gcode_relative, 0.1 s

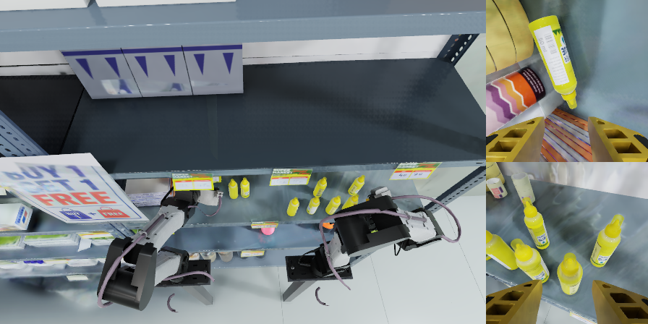R 166 -379 124, 81 30 -50, 34 -94 -2, 43. L 289 178 70, 69 -2 -72, -69 28 -67, 37. Camera -183 16 984, 52 -1 -85, -4 -100 -1

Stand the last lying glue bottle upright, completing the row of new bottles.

T1 G91 G1 X0.0 Y0.0 Z0.0 A0.0 B0.0 C0.0 S43.0
T2 G91 G1 X2.6 Y3.7 Z-1.2 A-2.0 B0.6 C0.5 S37.8
